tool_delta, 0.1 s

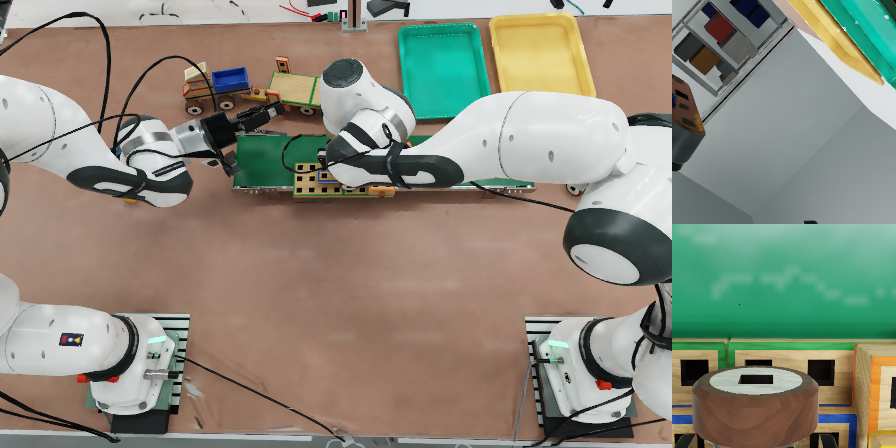R -3 898 432, 3 100 -3, 100 -3 -2, 56. L -163 774 537, 91 0 41, -29 71 64, 43. Camera 1024, -4 95 31, 100 4 0

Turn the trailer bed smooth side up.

R497501457499502499497 L500500500500500500501
